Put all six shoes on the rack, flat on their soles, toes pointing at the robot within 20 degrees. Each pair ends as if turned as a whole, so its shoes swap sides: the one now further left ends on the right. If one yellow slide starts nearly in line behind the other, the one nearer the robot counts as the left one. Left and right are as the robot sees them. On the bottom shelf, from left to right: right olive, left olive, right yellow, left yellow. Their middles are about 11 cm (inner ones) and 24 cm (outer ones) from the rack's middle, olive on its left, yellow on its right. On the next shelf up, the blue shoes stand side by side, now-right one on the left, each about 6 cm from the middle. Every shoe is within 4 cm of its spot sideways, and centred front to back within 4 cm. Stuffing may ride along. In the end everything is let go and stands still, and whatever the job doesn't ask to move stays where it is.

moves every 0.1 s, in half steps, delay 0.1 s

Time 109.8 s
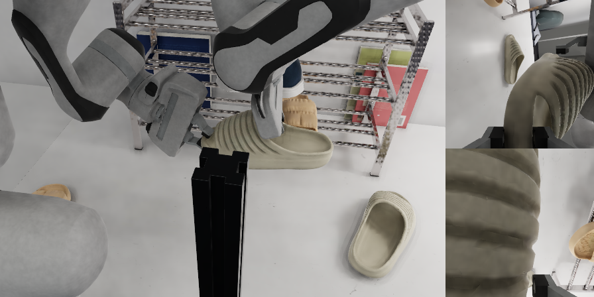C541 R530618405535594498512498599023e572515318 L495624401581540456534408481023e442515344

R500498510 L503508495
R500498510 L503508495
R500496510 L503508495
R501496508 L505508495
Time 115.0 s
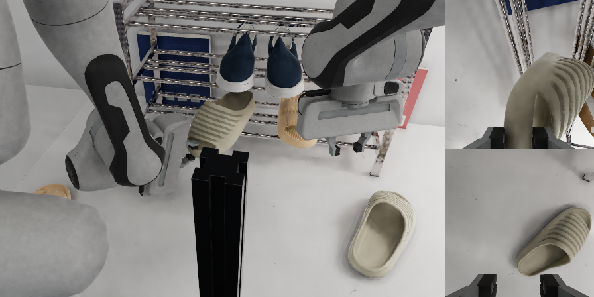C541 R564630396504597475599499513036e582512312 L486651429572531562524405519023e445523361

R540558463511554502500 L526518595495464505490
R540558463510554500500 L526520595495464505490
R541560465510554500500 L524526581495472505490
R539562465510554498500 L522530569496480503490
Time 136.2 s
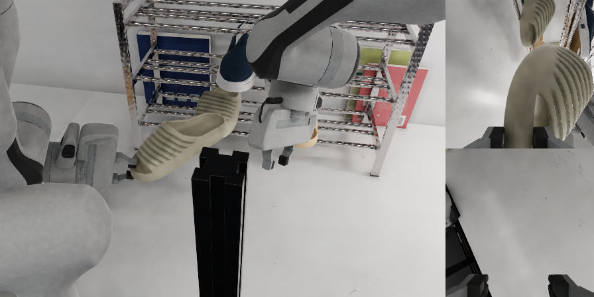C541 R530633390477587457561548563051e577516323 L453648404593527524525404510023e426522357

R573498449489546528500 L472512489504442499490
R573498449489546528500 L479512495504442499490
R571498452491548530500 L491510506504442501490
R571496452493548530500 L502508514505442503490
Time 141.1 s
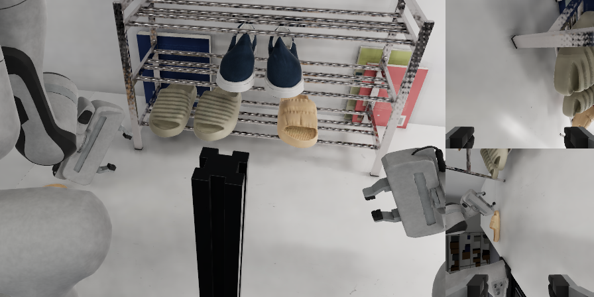C541 R568638371411545506545589497051e592512310 L439655425568567528552428546077e431520355

L465462400480528514500
L467464400480528514500
L471468399480526512500
L473470399482526511500
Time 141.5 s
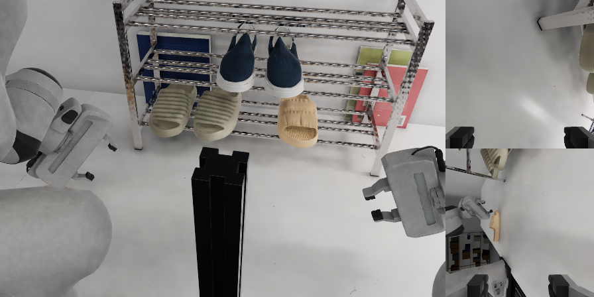C541 R568638371411545506545589497051e592512310 L431654414563577507566441546077e430517350

L475474399482526511500
L475476397481526509500
L477478396481526509500
L477480396481526507500
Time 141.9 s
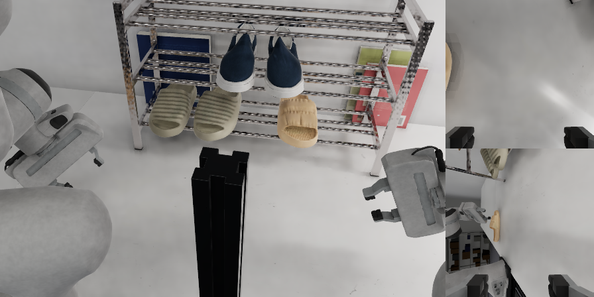C541 R568638371411545506545589497051e592512310 L423654403555583489578454542077e429516347

L478482396483524507500
L478486396483524509500
L478488396483524509500
L480488396483524509500
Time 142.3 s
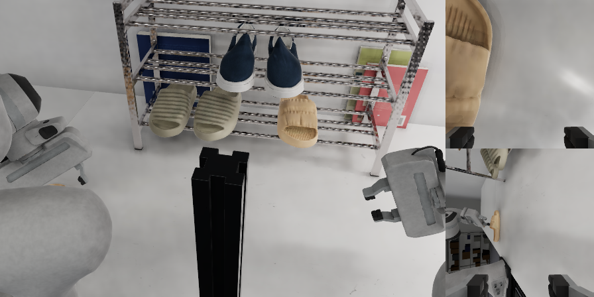C541 R568638371411546506545589497051e592512310 L416656391544586473587466535077e428515344

L481490398483524509500
L478492394484524511500
L478494396484522511500
L479494398484522513500
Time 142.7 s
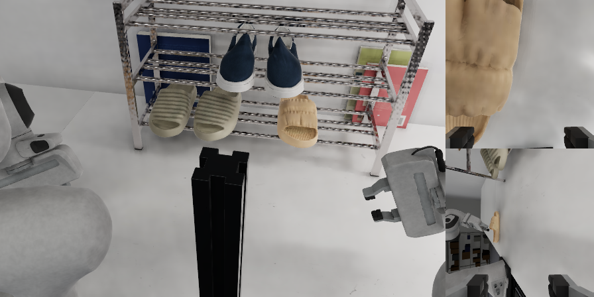C541 R568638371411546506545589497051e592512310 L409657379531585458594478525077e428515343

L479494400486522513500
L481496402488522514500
L495494424493516507500
L498494429495514507500
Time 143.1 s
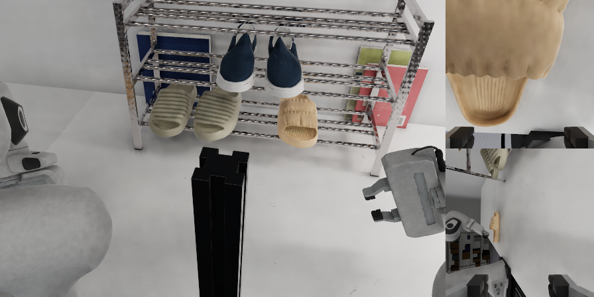C541 R568638371411546506545589497051e592512310 L402659368517583446598490514077e427515343

L499492433497514507500
L497494434497512507500
L505492442498508502500
L509492448500506500500
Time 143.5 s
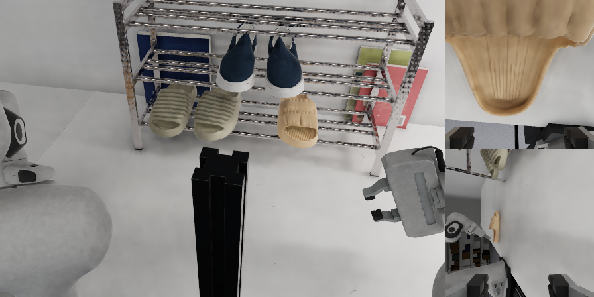C541 R568638371411546506545589497051e592512310 L399660362507581442600496507077e426515342

L510490452500506500500
L510492454500506500500
L511492456500504500500
L513492457502504500500
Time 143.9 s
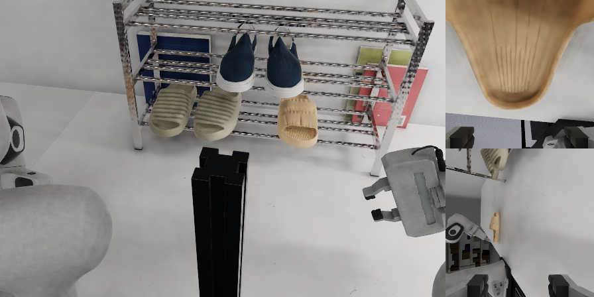C541 R568638371411546506545589497051e592512310 L397660359503580440600499503077e426515342

L513492457502504500500
L513492457502504500500
L516492461
L519492466
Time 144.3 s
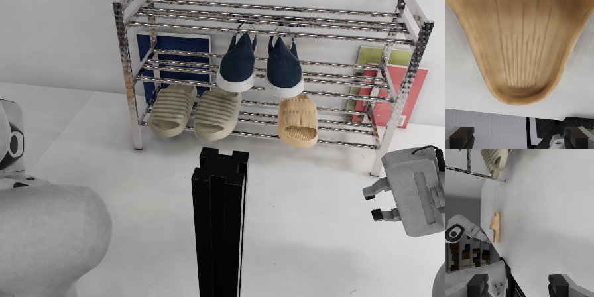C541 R568638371411546506545589497051e592512310 L395661357498579438600502500077e425515342

L521490470503498495500
L522490472503498495500
L522490474503498495500
L522490474503498495500
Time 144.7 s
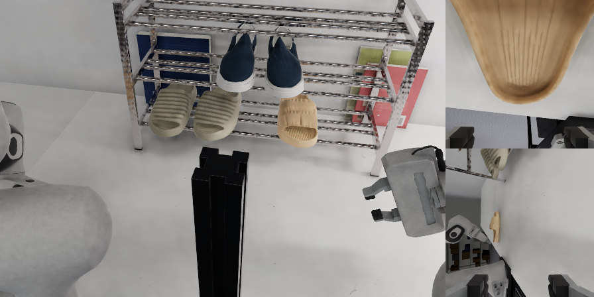C541 R568638371411546506545589497051e592512310 L395661356498579438600502500077e425514341

L521490478505498495500
L516488487505498495500
L510490496506500497500
L505492503
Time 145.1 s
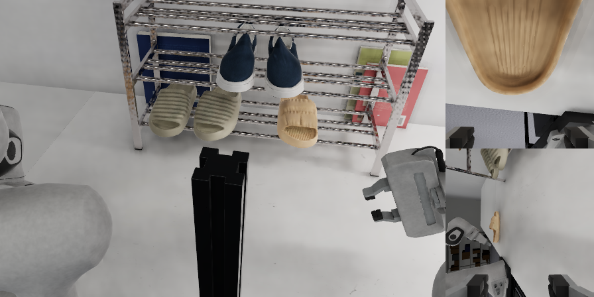C541 R568638371411546506545589497051e592512310 L398660352501579439600500502077e425514338

L501496506
L499500504
L498504502
L496504501
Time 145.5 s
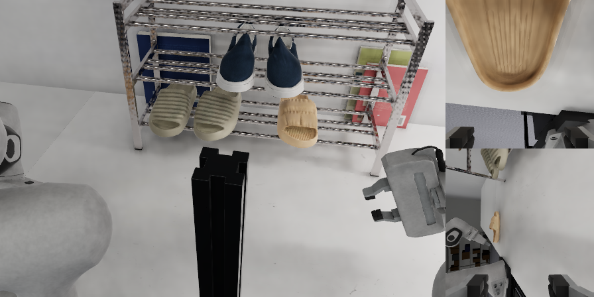C541 R568638371411546506545589497051e592512310 L398659353500581441600500501077e426513335

L496504499
L496504499
L496504499
L496504499
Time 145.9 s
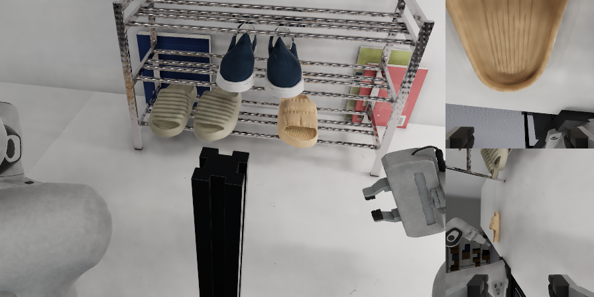C541 R568638371411546506545589497051e592512310 L398659353501581441600500501077e426513335

L496504501
L496504501
L496504501
L496502503
L497502505
L497500505
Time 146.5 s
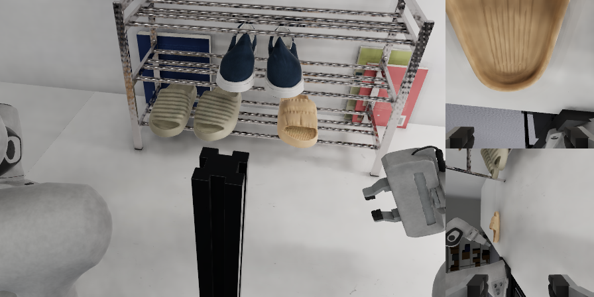C541 R568638371411546506545589497051e592512310 L398660353501580440600500500077e426513336

hold
hold
hold
hold
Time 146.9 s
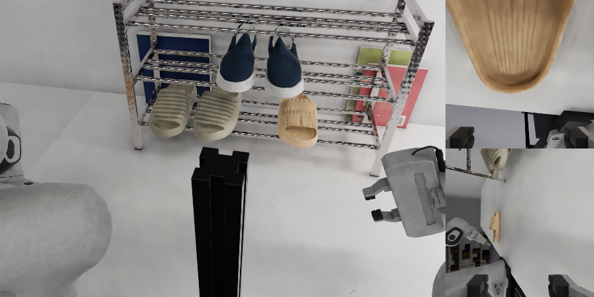C541 R568638371411546506545589497051e592512310 L398660353500580440600500500077e425514338

hold
L497514496500502500500
L490530491500504500500
L486552490
L484570490500506500500
L485576505
L485574519
